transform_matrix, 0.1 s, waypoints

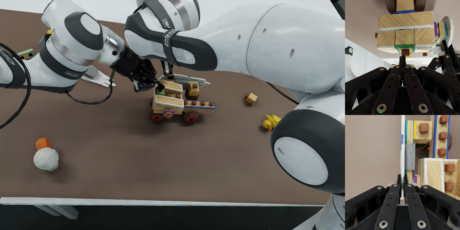R 541 -89 121, -2 -31 -95, -100 -5 4, 6. L 453 -49 163, -10 -80 -59, 99 -12 -1, 0. Camera 8 11 714, 52 -15 -84, -2 -99 16
right matrix: 0.058 -0.998 -0.019 0.541 -0.950 -0.049 -0.307 -0.089 0.306 0.035 -0.951 0.121; gripper: 0.006
left matrix: 0.065 0.993 -0.097 0.453 0.588 -0.116 -0.801 -0.049 -0.806 -0.005 -0.591 0.163; gripper: 0.000

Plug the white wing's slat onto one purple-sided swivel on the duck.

right matrix: 0.062 -0.998 -0.025 0.541 -0.950 -0.051 -0.309 -0.089 0.307 0.043 -0.951 0.121; gripper: 0.019
left matrix: 0.064 0.993 -0.096 0.452 0.596 -0.115 -0.795 -0.049 -0.801 -0.006 -0.599 0.163
